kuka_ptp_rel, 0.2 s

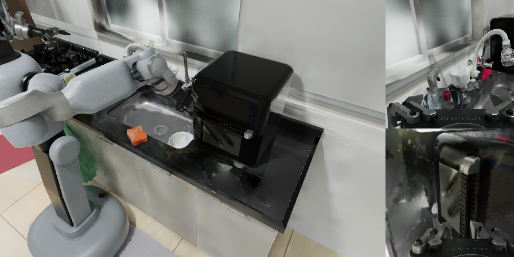R joints -8 -39 -23 105 4 8 -60, 285 -699 400, 49 -34 -80, 85 -1 52, 28. L joints 131 -22 -110 -125 -75 28 42, 399 223 461, 59 -76 -27, -80 -59 -8, 102. Camera -348 -1084 989, 62 41 -67, 54 -84 -1

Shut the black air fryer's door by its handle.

END
